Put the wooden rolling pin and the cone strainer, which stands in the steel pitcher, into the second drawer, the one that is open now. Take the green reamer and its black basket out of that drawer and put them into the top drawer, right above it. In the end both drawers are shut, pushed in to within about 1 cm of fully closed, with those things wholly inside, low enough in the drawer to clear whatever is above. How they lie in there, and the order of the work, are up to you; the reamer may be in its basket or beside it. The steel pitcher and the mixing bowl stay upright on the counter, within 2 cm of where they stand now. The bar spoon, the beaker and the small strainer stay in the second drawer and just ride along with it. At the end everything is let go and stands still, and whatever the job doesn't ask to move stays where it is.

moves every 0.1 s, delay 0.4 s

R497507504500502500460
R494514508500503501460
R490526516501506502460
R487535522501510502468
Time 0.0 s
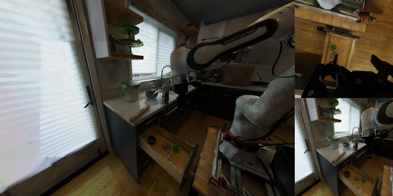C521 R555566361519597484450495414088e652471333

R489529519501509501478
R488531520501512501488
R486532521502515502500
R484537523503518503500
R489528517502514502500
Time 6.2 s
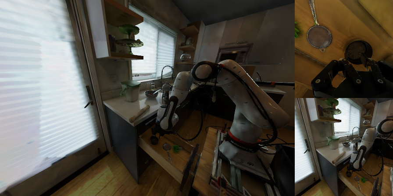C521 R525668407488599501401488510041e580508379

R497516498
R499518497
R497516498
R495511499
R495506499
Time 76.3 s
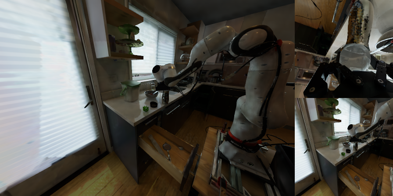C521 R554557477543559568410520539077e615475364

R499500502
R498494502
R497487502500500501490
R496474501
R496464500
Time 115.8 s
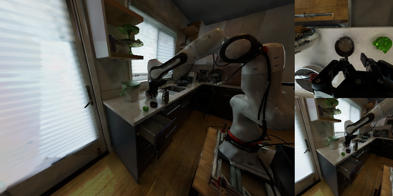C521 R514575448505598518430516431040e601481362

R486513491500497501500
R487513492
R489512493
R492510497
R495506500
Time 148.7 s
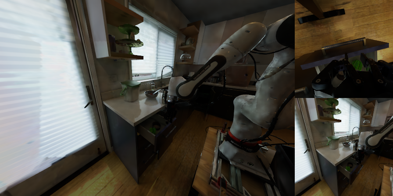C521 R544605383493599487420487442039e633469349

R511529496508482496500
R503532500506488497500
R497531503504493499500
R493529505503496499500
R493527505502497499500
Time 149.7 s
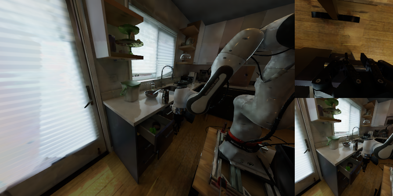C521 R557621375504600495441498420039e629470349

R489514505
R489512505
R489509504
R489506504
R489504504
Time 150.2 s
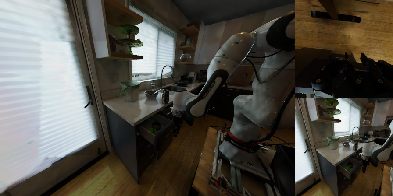C521 R558625375504600495441498419039e623471351

R490503504
R490503504
R492503503
R494503502
R497502501
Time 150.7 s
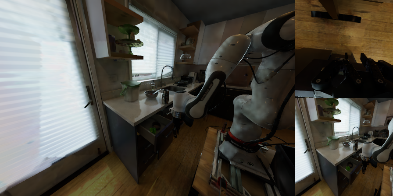C521 R557627375504600495441498419039e621471352

hold
hold
hold
hold
hold
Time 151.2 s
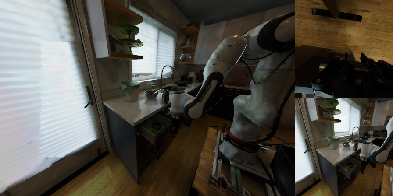C521 R555628376504600496443499418039e619472353

hold
hold
hold
hold
hold
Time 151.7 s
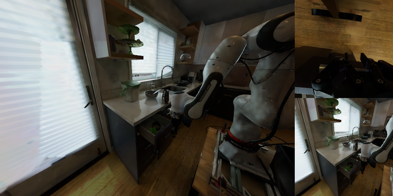C521 R555628376504600496442499418039e618472353

R494499506501501503500
R488499512502501505500
R478499521504502509500
R471501528505503511500
R475502526504502509500
R468502533505503511500
R463502537505503512500
R457502542505503514500
R463502537504502511500
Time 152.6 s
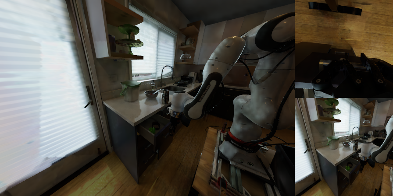C521 R550627380497600500441498419039e617473354

R461502539505502511500
R459502541505502512500
R456502543506502514500
R464502536505501511500
R462502538505502511500
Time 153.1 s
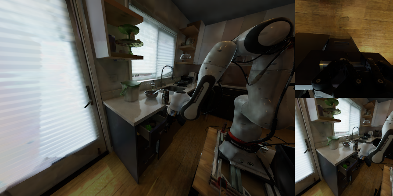C521 R540627389483598506438494422039e612475357

R460502540505502512500
R459502541506502513500
R464502537505501511500
R466502535504501508500
R470502532503500504500
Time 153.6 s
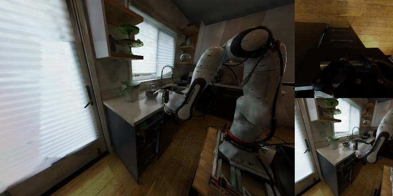C521 R530627399471595512436490423039e606478363

R473502529502499503500
R475502527
R478502524
R481502522
R483502520
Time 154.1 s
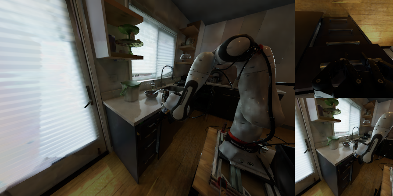C521 R520627407462591516436487425039e602483370

R485502518
R485502518
R485502518
R487502516
R489502514
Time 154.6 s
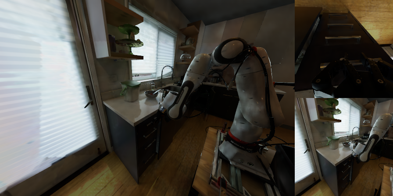C521 R515627412461591517436486425039e600485372

R491502512
R493502511
R494502509
R496502507
R497501506
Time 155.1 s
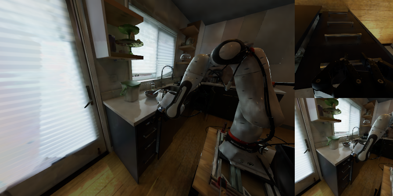C521 R513627414461591517436486425039e599486373

R498499505
R498498504
R498497504
R498496504
R498496503
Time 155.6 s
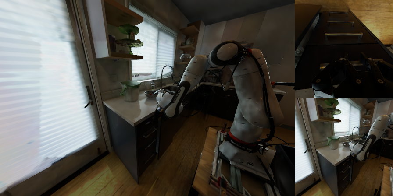C521 R512628415462591516437487424039e598487374

R498496503
R498496503
R498496503
R498496503
R504494498501501501540
R510491492501501501540
R520487483501501501540
R531482473501501501535
R532483473501501500526
R540468467500501499516
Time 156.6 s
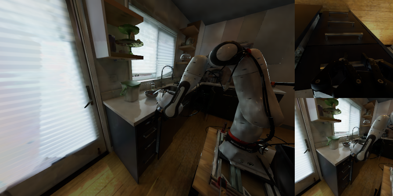C521 R512628415462591516437487424047e598487374

R545454464500501499506
R549440460
R546452465499502498500
R552451466499502497500
R547471474499503496500
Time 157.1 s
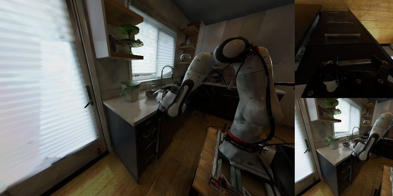C521 R515623412460590517438487423088e602483370

R538483477499502496500e532485456
R529491478499500497500
R525499485
R525505489499500497500
R523507490499501497500
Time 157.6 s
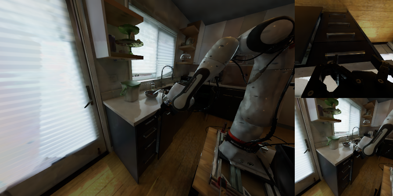C521 R522606405459589518437486424088e617473357

R521506489499501497500
R518504490
R513501493
R507499495
R503498497
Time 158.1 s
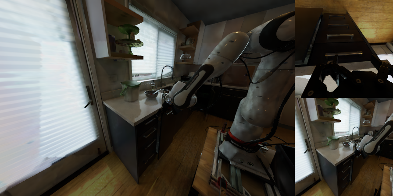C521 R525604402460590518437487423088e620472352

R499499499
R498500501
R497501501
R498502502
R498502502
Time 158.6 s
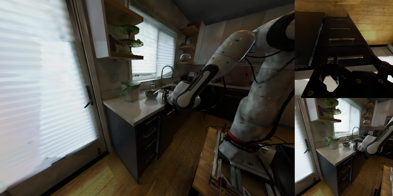C521 R529605400461591518436487424088e623471350

R498502502
R498502502
R498502502
R499502502
R499502502
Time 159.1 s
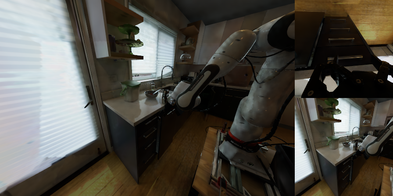C521 R529604400461590518436487424088e623471349

R498501502
R498500502
R497500502
R498500501
hold
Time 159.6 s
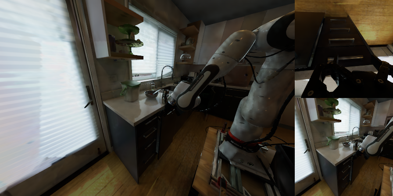C521 R529605400462591517436487424088e623471350

hold
hold
hold
hold
hold
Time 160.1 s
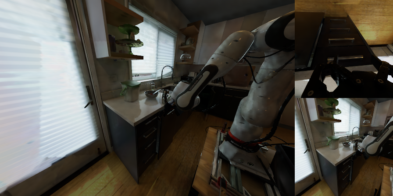C521 R529605400461591517436487424088e622471350

done
